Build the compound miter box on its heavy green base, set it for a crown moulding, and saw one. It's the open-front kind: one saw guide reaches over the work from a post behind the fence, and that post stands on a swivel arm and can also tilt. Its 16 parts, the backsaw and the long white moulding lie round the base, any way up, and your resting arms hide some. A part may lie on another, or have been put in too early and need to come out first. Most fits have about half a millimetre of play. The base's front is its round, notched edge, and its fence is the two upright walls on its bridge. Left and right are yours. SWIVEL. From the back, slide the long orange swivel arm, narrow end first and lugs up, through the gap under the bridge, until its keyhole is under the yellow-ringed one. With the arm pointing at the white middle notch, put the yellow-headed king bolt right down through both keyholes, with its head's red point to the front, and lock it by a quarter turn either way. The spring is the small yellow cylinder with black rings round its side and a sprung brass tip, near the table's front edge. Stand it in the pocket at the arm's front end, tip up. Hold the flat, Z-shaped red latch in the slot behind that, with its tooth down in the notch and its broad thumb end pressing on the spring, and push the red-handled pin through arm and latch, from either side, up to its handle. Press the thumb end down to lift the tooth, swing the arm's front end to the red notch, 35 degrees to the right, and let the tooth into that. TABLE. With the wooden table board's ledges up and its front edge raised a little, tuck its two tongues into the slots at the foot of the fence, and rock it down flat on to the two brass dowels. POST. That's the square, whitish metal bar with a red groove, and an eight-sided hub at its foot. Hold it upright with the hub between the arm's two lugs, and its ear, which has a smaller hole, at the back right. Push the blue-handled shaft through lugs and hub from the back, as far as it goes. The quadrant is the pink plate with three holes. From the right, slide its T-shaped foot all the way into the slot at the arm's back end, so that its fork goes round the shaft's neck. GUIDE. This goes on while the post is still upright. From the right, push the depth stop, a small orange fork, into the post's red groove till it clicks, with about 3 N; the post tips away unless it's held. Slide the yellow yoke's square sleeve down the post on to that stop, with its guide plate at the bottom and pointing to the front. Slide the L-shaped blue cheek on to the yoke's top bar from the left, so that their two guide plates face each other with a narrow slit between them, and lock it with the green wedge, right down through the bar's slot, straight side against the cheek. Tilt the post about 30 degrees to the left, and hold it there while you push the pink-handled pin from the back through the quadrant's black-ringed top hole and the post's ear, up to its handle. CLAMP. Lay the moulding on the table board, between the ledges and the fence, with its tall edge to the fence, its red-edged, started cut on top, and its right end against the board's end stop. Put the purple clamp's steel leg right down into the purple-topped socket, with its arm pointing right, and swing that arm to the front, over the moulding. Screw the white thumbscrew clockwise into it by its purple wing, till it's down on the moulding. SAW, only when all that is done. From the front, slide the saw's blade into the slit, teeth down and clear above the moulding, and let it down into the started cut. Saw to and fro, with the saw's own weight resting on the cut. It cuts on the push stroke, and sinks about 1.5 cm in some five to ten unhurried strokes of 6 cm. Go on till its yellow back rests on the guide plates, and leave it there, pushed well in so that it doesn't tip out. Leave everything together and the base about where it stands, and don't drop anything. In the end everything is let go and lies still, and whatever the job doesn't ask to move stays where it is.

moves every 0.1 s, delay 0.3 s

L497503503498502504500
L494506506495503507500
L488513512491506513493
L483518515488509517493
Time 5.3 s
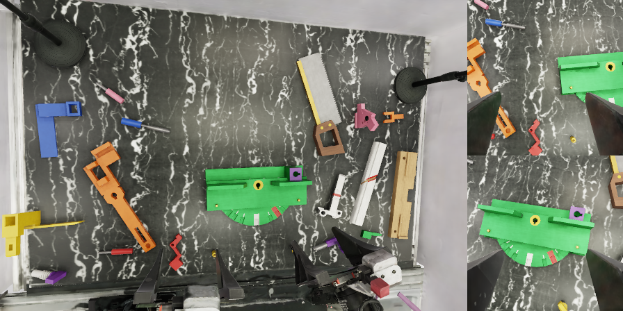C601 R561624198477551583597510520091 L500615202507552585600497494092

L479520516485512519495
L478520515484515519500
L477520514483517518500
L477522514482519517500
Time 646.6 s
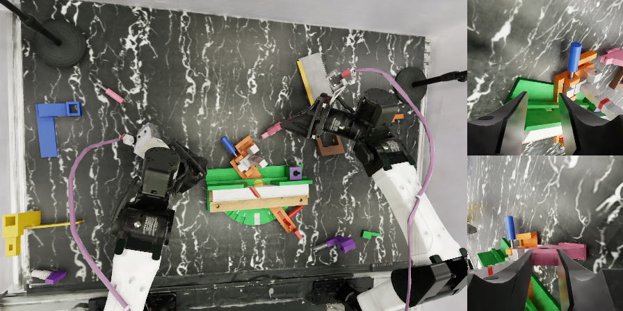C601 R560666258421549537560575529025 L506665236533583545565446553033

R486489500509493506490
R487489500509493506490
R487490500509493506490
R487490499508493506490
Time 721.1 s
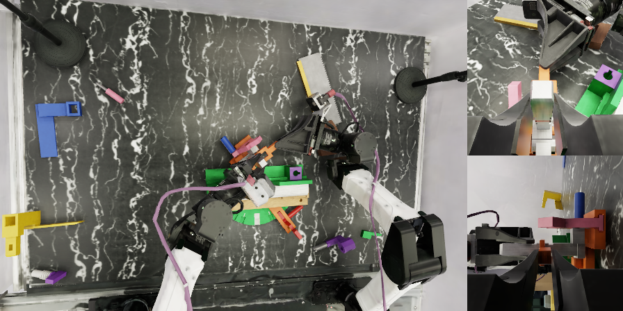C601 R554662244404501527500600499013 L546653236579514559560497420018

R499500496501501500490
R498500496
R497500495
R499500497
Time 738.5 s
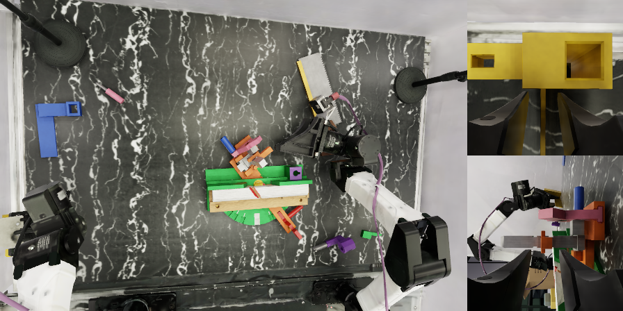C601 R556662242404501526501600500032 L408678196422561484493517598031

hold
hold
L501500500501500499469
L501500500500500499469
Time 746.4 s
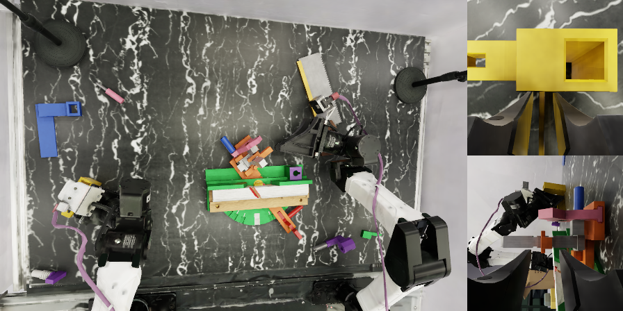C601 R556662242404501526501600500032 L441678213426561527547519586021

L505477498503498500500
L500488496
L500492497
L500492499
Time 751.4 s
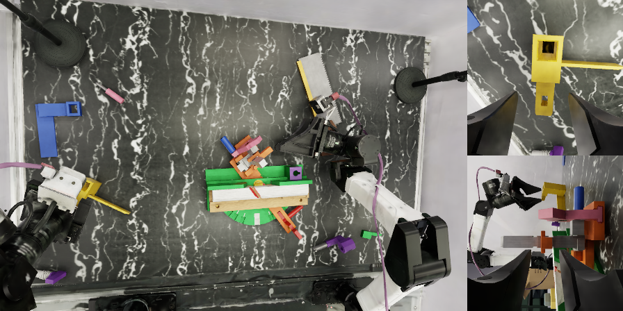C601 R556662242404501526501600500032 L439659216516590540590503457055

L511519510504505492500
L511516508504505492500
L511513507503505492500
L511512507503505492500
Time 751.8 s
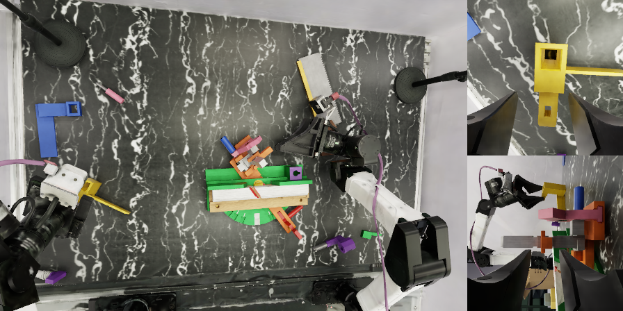C601 R556662242404501526501600500032 L438662217517590541590503457055

L511512506503505492500
L511512506503504492500
L511510505503504493500
L509505504502503494500
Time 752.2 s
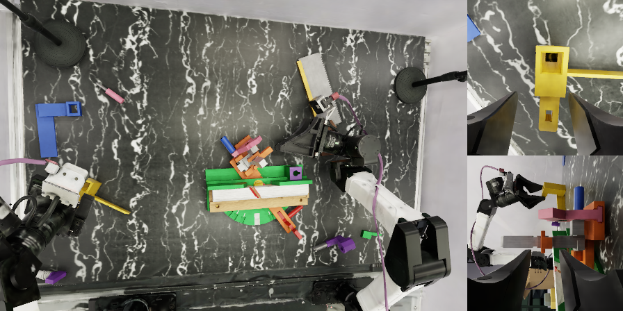C601 R556662242404501526501600500032 L439662218517589542590503456055

L507501503502502496500
L504498503502501497500
L502498501
hold
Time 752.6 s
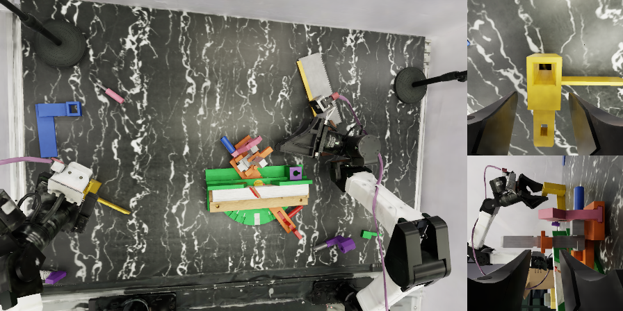C601 R556662242404501526501600500032 L441665219523588542588499453055

hold
L499500498
L498500498
L498500498
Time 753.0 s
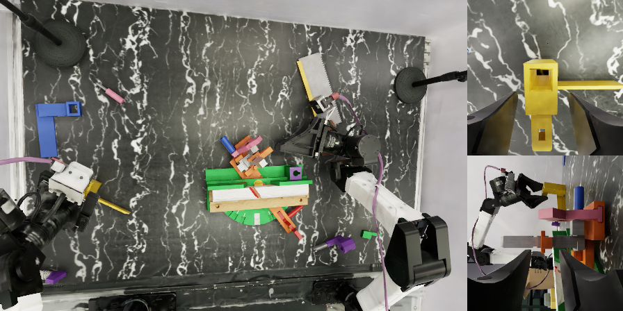C601 R556662242404501526501600500032 L442665219525587543588498453055

L498500498
L499500498
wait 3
L501506502
L502512506
L502512506
L502513509
L502514509
L502511509
L503511508
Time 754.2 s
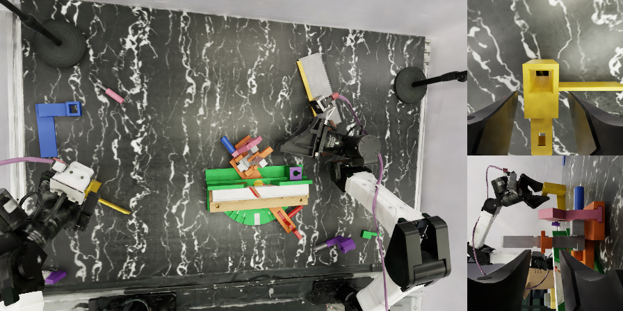C601 R556662242404501526501600500032 L442667219525587543588498453055

L503510508
L503511508
L503512508
L503513508
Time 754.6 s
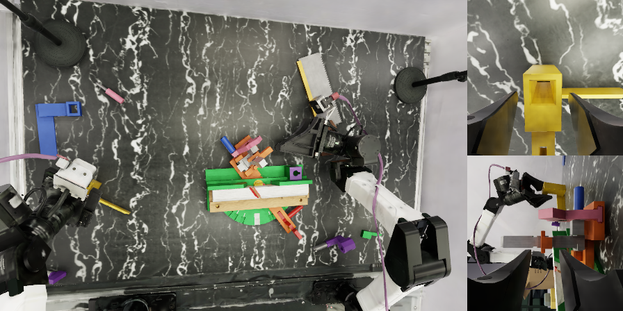C601 R556662242404501526501600500032 L442670221525586544588498453055

L502512508
L502510506
L501507505
L501505504
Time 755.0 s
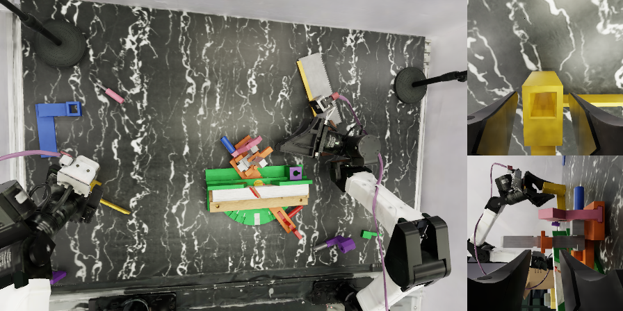C601 R556662242404501526501600500032 L443672222526586543588497453055

L501504504
L501504503
L502504503
L501504502
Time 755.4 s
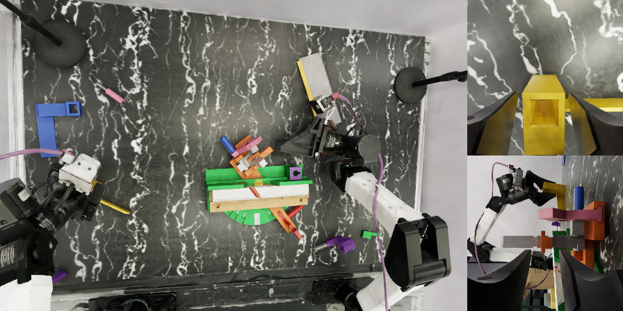C601 R556662242404501526501600500032 L443673223526586544588498453055

L500502502
hold
hold
L500499501500500500460
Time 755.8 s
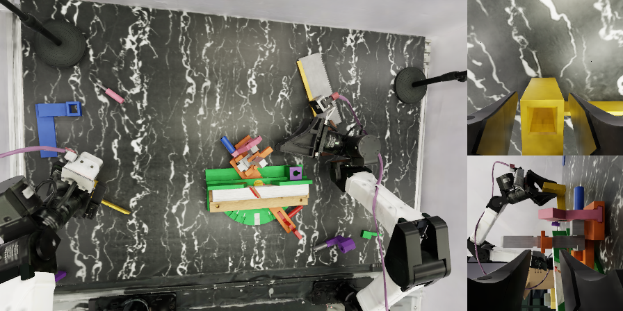C601 R556662242404501526501600500032 L444674223525587543588498453055

L500499501501500500460
L500499501501500500460
L500499501501500500471
L500499500501500500471
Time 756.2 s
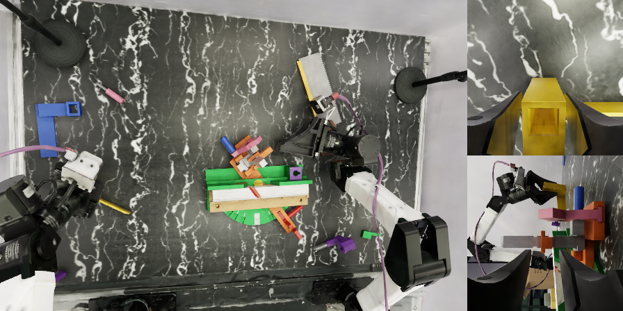C601 R556662242404501526501600500032 L443674223524587543589498454030

L500499500501500500471
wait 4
L503489504501501500490
L506479509
L517465519501504500490
L528451530502505500490
L539445538503507501490
L547450535501506500490
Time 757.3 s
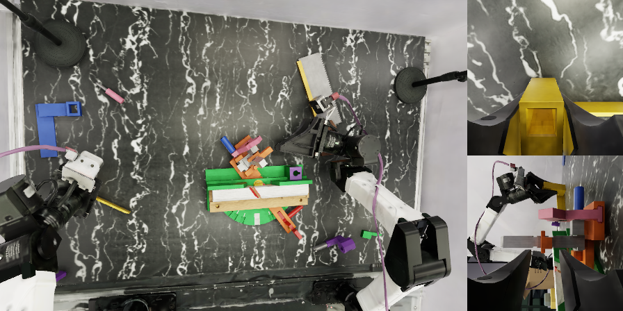C601 R556662242404501526501600500032 L445672224525587543588498453030

L546465524498505499490
L541475516496503499490
L536479511496502499490
L523483508497500500490
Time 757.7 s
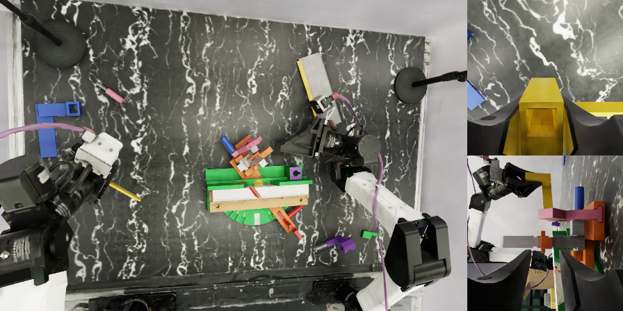C601 R556662242404501526501600500032 L460656238529583547583503444030

L525481509498501500490
L528481509499501500490
L535478512500502500490
L529482510
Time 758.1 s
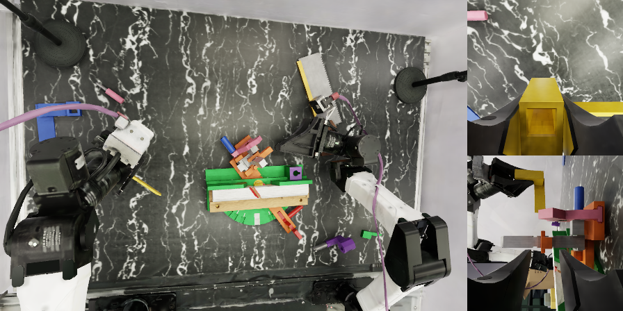C601 R556662242404501526501600500032 L470651241532584545580501441030

L530482508500502499490
L530482507500501499490
L536480508500502499490
L530482507
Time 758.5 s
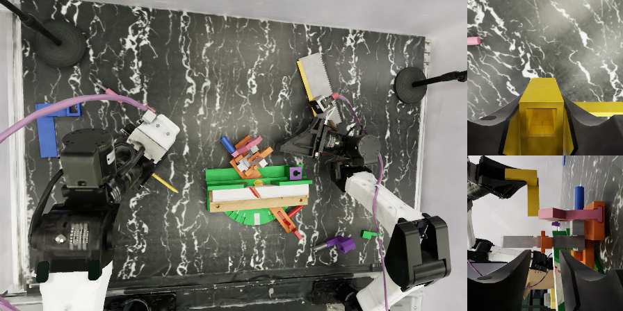C601 R556662242404501526501600500032 L481647243535583544578501437030

L533483505501502500490
L532484503501502500490
L538482504501502500490
L531484504
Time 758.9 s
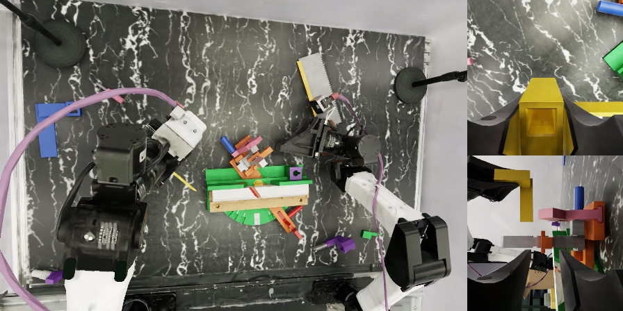C601 R556662242404501526501600500032 L492643245538582544575501434030

L533484502501502499490
L532485500501501499490
L538483500501502498490
L531484501
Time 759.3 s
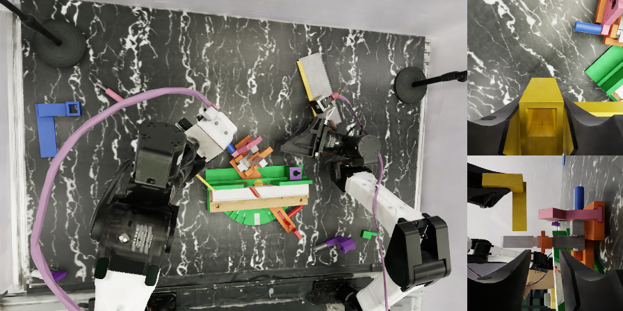C601 R556662242404501526501600500032 L504640245541581543572501431030

L534485498502502498490
L533486496502502499490
L540485496502502498490
L533485498502502499490
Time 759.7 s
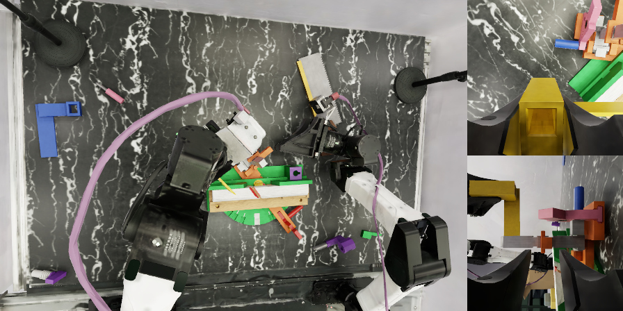C601 R556662242404501526501600500032 L515637244544579542569500428030

L534486497502502498490
L531488495502501498490
L533488494502501498490
L527489496
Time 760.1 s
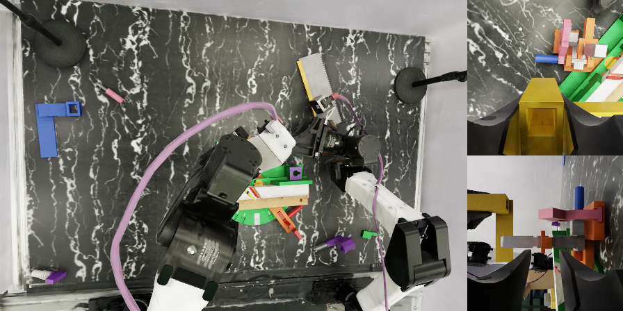C601 R556662242404501526501600500032 L527635241548578541566499425030

L526489498503501498490
L520490500503500498490
L518490502503500498490
L518490503504500498490
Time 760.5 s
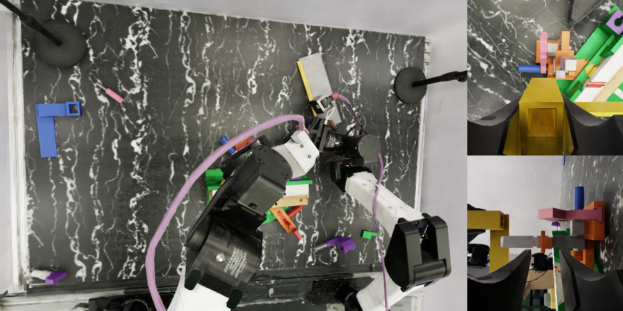C601 R556662242404501526501600500032 L535634237550578538563498423030

L515489504504500498490
L513490505505499498490
L511492506505499498490
L511493506505499498490
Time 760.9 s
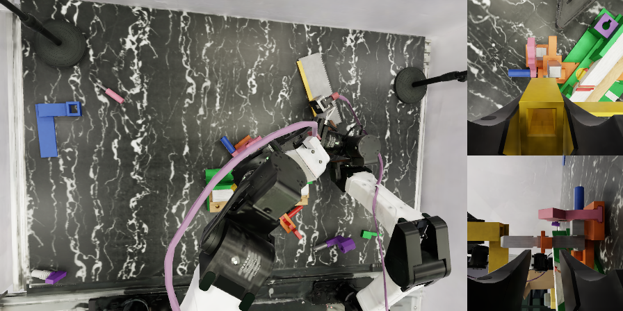C601 R556662242404501526501600500032 L540635235550578537562497422030

L511496505504500498490
L510499503503500498490
L508500503503500499490
L506498503
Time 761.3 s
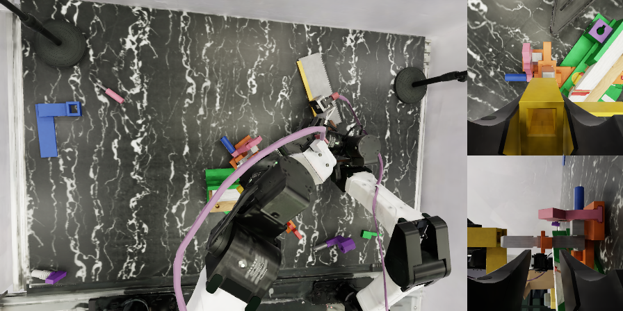C601 R556662242404501526501600500032 L542634235552577538562497422030

L504495504503499499490
L503493505503499499490
L502493505503499499490
L502494505503499499490
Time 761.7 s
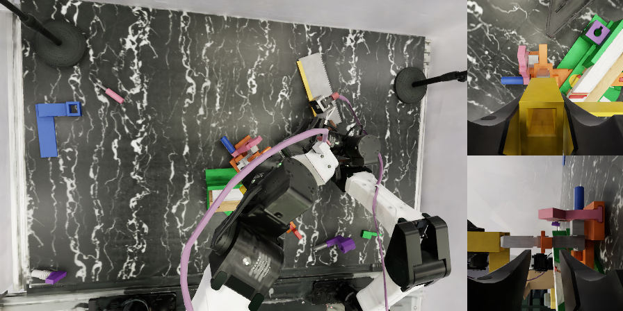C601 R556662242404501526501600500032 L544636234552577538561497421030

L502494505503499499490
L502494504
L502495503
L501496501
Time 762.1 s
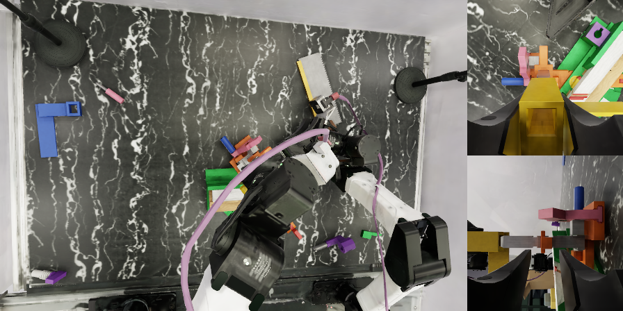C601 R556662242404501526501600500032 L544635235552576539562498422030

L501496501
L501496501
L501496501
L501496501
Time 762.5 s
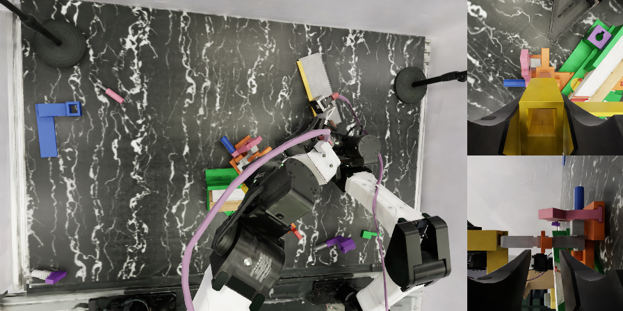C601 R556662242404501526501600500032 L544635235552576540562498422030

L500497501
hold
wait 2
L500504499
L501507499
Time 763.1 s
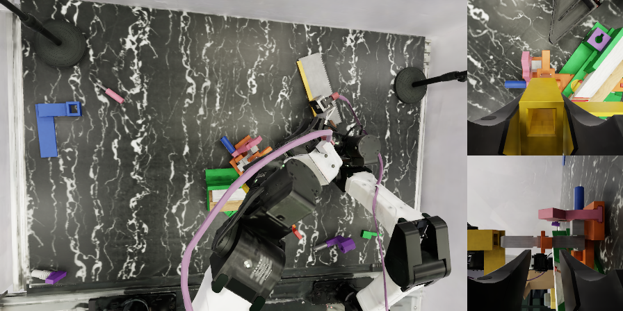C601 R556662242404501526501600500032 L544634236552575540562499422030

L501506498
L501507498
L500508497
L499508497
L498508497
L498509497
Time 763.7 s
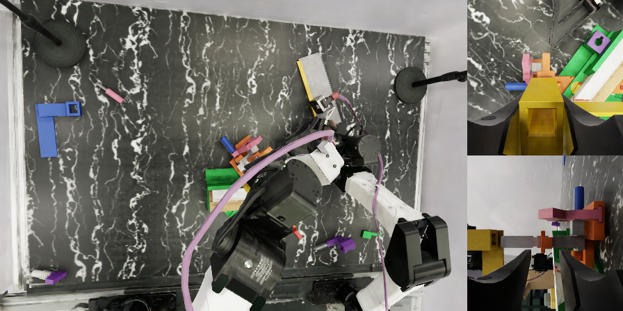C601 R556662242404501526501600500032 L545633236553574541562499422030

L498507497
L499504498
hold
hold
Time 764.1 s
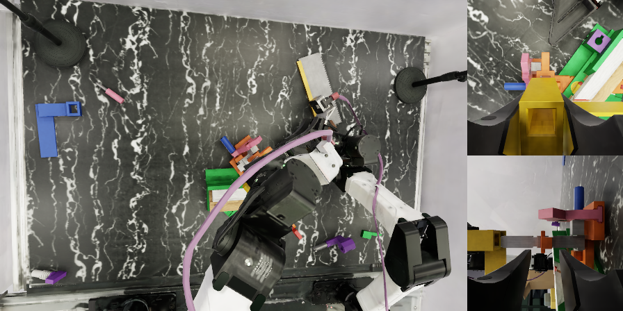C601 R556662242404501526501600500032 L545636235552575540562498422030

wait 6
L500500499
L500501499
hold
L499499499
L499497500
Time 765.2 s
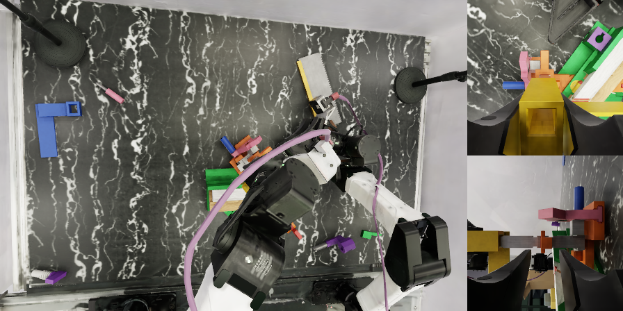C601 R556662242404501526501600500032 L545637235552576540562498422030

L498498501
L498497501
L499497501
L499497500
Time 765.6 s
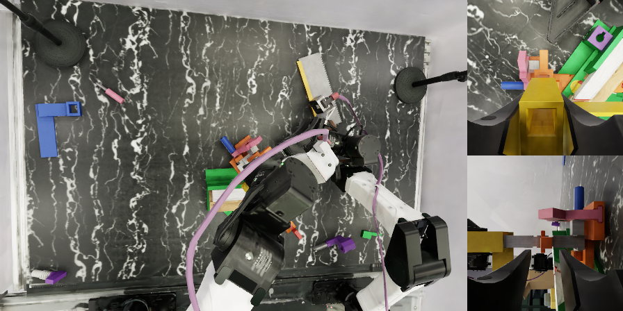C601 R556662242404501526501600500032 L545638235552576540562498422030

L500497500
L499497500
L499497500
L499497500
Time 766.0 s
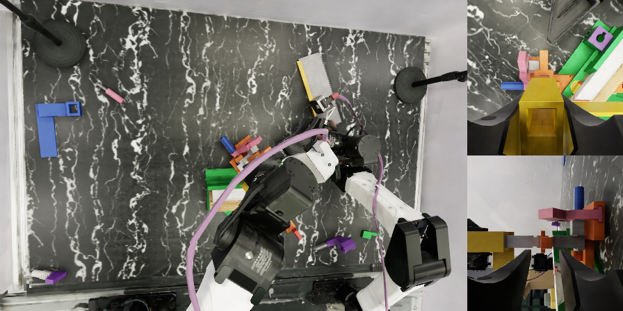C601 R556662242404501526501600500032 L545638235552576540562498422030

L499497500
L499496500
L499495500
L499496500
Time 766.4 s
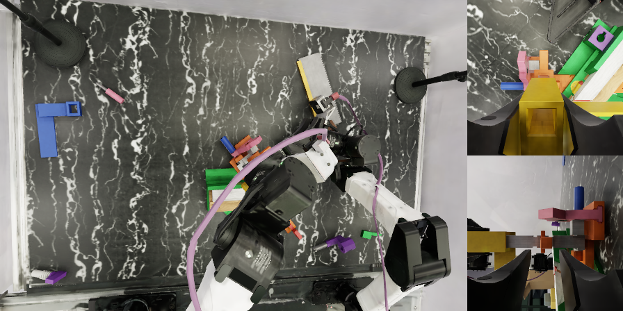C601 R556662242404501526501600500032 L545639235552576539562498422030

L499497500
hold
hold
hold
